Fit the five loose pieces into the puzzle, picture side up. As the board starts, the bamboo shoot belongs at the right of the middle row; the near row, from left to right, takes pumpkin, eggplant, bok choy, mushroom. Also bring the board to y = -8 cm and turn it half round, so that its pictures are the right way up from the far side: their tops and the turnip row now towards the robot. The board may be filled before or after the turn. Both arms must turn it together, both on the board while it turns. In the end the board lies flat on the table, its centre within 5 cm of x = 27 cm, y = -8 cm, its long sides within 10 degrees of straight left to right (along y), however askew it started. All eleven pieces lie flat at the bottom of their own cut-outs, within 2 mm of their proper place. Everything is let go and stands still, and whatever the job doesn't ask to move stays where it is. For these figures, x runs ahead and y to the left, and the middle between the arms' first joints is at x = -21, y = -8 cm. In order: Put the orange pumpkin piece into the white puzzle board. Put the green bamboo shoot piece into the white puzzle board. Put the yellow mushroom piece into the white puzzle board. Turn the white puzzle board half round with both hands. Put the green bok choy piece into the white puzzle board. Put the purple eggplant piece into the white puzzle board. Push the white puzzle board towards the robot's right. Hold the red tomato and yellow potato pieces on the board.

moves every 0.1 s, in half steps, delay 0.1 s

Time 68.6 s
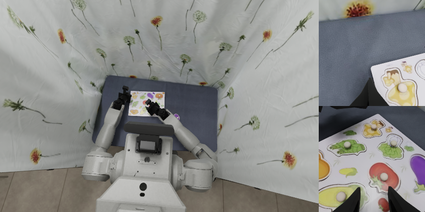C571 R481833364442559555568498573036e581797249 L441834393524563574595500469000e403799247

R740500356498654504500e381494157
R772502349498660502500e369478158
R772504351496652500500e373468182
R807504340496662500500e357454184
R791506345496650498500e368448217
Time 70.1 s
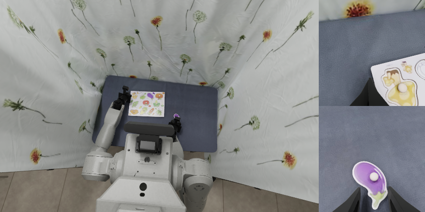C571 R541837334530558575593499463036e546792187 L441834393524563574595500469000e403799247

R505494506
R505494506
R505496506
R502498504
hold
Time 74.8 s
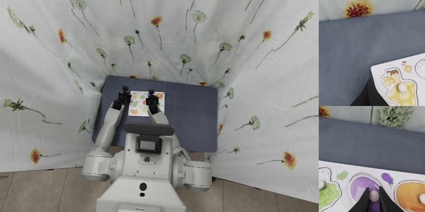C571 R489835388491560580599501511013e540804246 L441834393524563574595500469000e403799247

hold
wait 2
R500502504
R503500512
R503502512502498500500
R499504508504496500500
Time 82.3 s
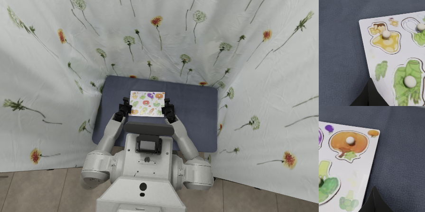C571 R519840370487563577598500517000e571800229 L442840372521563575596500473000e400796228

R522502498 L528500499
R524502498 L532500497
R524502494 L536502497
R523502492 L536502497e509504505
R524502494 L536502497e507504505
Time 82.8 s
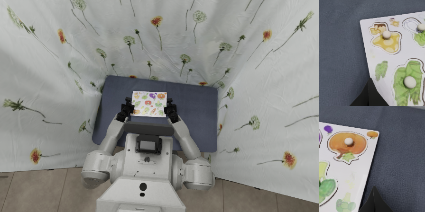C571 R525840370487563577598499517000e574800229 L447841372520563575596501474000e403797228

R524502496500502500500 L534500497
R524502496 L528500497
R520502494e526492496 L530500497
R520502494e526490498 L534500497
R522502496 L530502497
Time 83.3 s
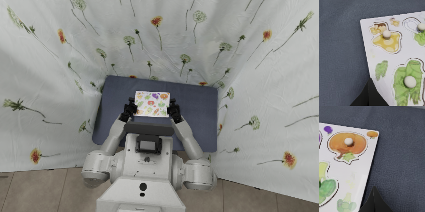C571 R531841370487563577599500516000e578798227 L453841372520563575596501474000e405798229

R514502497 L524502496
R508500497 L518500498
R504500496 L514500499500504498500
R504502496 L514500499
R506496497 L504496498
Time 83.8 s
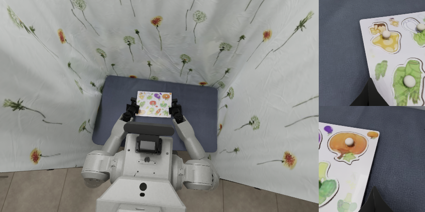C571 R534840370488563577599499516000e581797227 L457840372521563575596500473000e407799229

R510492495 L494492499
R516478497 L486478499
R518470494 L482466502
R512470495 L482464504
R506474495 L488470501
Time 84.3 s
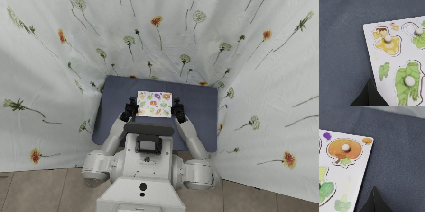C571 R538835370488562578599499516000e583796226 L455836372522563575596500472000e405798229

R499490494 L494486499
R497498494 L498496498e488496503
R497504494 Le490498503
R497504494
R498504496
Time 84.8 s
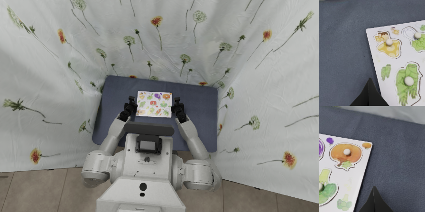C571 R538832370487562578599500517000e584796226 L454833372522563574596500471000e403797230

R500504496
R500504496
hold
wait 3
R494494497500500500540 L504494496500500500540
R487490493502498502540 L509490491502500500540
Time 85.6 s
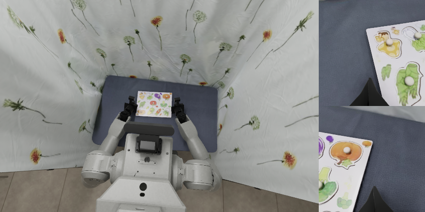C571 R538833369487562577599500517004e584796226 L454833372522563574596500471004e403797229

R474476482504498502540 L522476480504502500540
R463466473506496501531 L533470469504504500531
R450456462506496501518 L546460458506508497518
R442454457506494501508 L546456454506508497508e487490471
R448456460508496501500e502496476 L542458456506506497500
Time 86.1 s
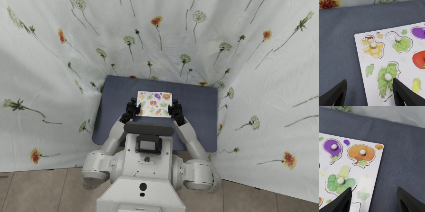C571 R531825364485559579598500519059e584795222 L461826366525560576595500468059e403797226

R453460466508496501500 L535462463506506499500
R468470477504496502500 L522474474
R483480487 L515484483504502500500
R494490497 L507494493
R498496498 L502498496e490496503
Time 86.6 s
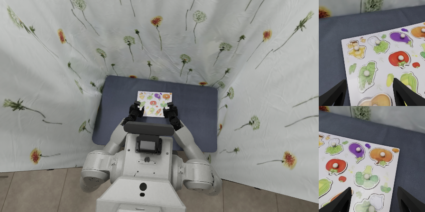C571 R522818357481556581598501522060e583795218 L468819359529556577594500465059e402795221

Le490498505
hold
hold
hold
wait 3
R490506505500494500477 L500506496498498500476
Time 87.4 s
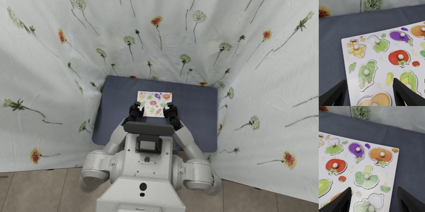C571 R522818357482556581598501522060e584795218 L468819359529557577594500465059e401795221

R481512510500490500477 L499512492496496500476
R458524522498476498488 L501526484494494501487
R445532535496466496500 L502538476492490501500
R432538548496456496500 L501546468490488501500
R431540558495452494500 L503552464490486501500e525498470
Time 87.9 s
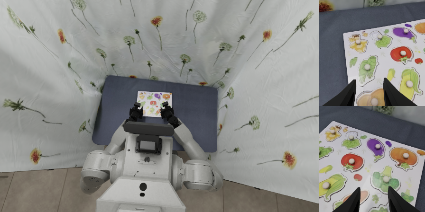C571 R511825359466559573591502540036e587794227 L467822356524559577595500470035e403795218

R431540556495452492500e526488628 L499548468490488503500
R427542555495452492500e516486631 L501544470490490501500
R444532547497462494500e510486608 L498532480494492501500
R459522540500472496500e506488586 L501524484496494500500
R485504531502486498500 L499514492
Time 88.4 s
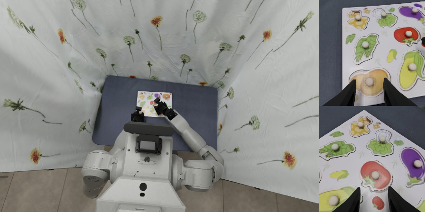C571 R496834366448564556574502567036e590793248 L467832350516564575598500479035e408795212

R500494520 L500506496
R500496502
hold
hold
R494506503500502500500 L500512504
R488514505 L501520510
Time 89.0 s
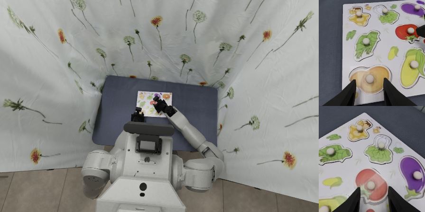C571 R496834370447564555572500570036e590792254 L467833349515564575598500480035e409795212

R483520508500506500500 L503528514
R479522508500506502500 L506524518
R480514506 L505516516
R486512503500504500500 L503512512
R494506503 L503506506
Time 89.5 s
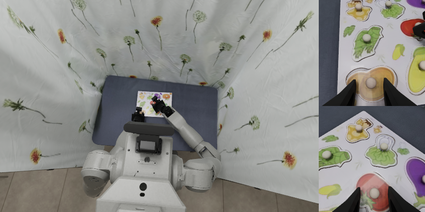C571 R493838372448564557574500567036e586794254 L467839351515565575598500480035e410796214

R496502500 L502504504
hold
hold
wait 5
R502498504500500500473 L502500500498498500473
R505496506500500500473 L504500500498498500473
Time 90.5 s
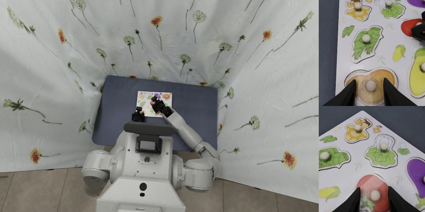C571 R492839372449564558575500566030e585794254 L468839352515565575598500480029e410796215

R505498506500500500485 L504498500500500500485
hold
R502500500
L498500498
R500500498500504500505 L498500500500506500504
R495498494500508500500 L498498500500512500500
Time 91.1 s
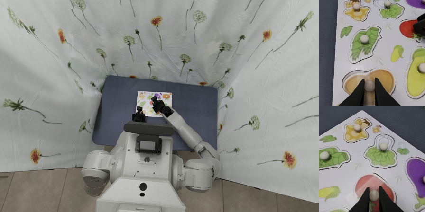C571 R492839372449564558575499566013e585795254 L468839352515565575598500480013e410796215

R498498496500514500500 L498500500500518500500
R498500496500514502500 L496502502500520500500
R496502496498512502500 L496502502498516500500
R500502496498508500500 L498500502500512502500e460492522
R500502498e500500500 Le475494514
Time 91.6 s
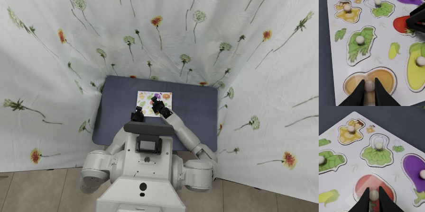C571 R492839372455564563581499559013e581796251 L468839352525565572594500467013e402794219

hold
hold
hold
hold
R500500498500500500531 L500500498500500500529
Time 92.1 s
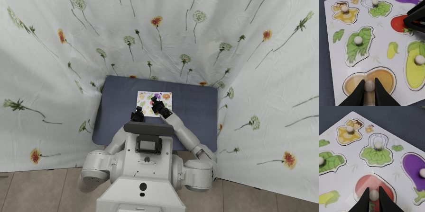C571 R492839372456564563582500557013e581797250 L468839352526565572594501465013e399794220

R500500498500500500531 L500500500500500500529
R505490493502502500521 L498490496500498500520
R511480489502504502500 L497478492
R526466476502510502500 L497464486502496498500
R539464462500514502500 L496458480504494498500
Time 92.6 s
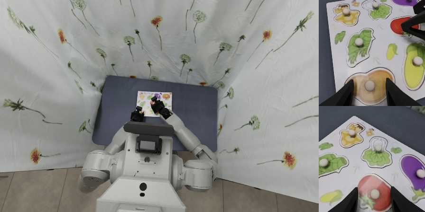C571 R493835371457563565583499556042e582796248 L468837352526564572594501466041e399794219

R548460452502518502500 L495456472504490498500
R549462445502518502500 L495456466502490498500
R551462443502518502500e528488427 L495456466504490498500
R551462443502518502500e528484429 L493456468504490500500
R550464453502518502500 L493462470504490500500
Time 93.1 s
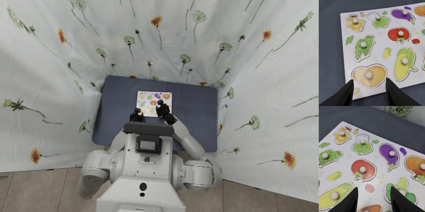C571 R505824361467560573591500542042e586795233 L467826346521562576596500473041e401791211

R544470458502516502500 L496466476504492500500e500488474
R525480470502510502500 L497476484502494500500e493490485
R514488481500506502500 L497482488
R509494493 L499492494
R508494501e510496503 L498498498
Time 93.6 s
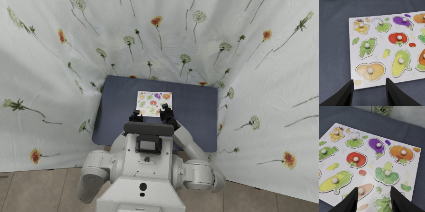C571 R513819353473559576594500533042e589793223 L466819342517560578598500479041e401790206

Re510496505
R504496502
R502496502
hold
hold
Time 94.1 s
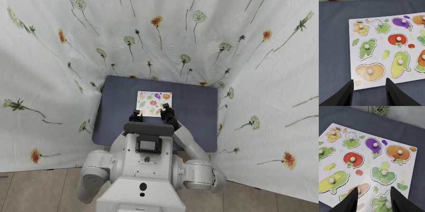C571 R514818353474559576595500533042e590792223 L466818342517559579598500478041e401789206

hold
hold
hold
hold
hold
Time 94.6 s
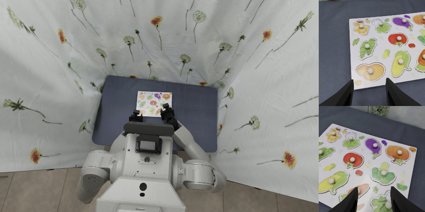C571 R514818353474559577595500532042e590792223 L466818342517560578598500478041e401789205

hold
hold
hold
hold
hold
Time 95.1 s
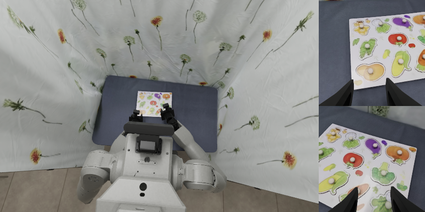C571 R514818353474559577595500532042e590792223 L466818342517560578598500479041e401789205

hold
hold
hold
hold
hold
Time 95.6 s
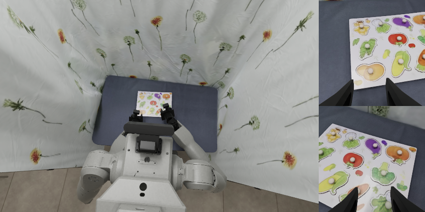C571 R514818353474559577595500532042e590792223 L466818342517560578598500479041e401789205

done
